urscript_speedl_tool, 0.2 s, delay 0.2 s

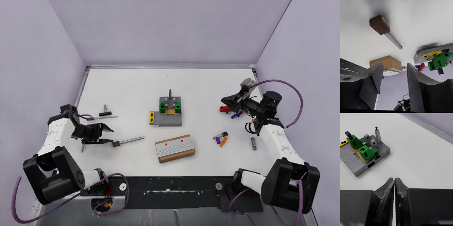R 257 644 456, -70 18 69, 70 0 71, 0. L -280 763 322, 39 90 20, 4 -23 97, 42. Camera 853, 1 86 51, 100 -1 0

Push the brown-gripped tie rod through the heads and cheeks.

speedl(in_tool([0.000, 0.000, 0.000, 0.00, 0.00, 0.00]), a=5) # right
rq_move(255) # right
speedl(in_tool([0.012, 0.010, 0.053, 0.01, 0.00, -0.25]), a=5) # left
rq_move(137) # left
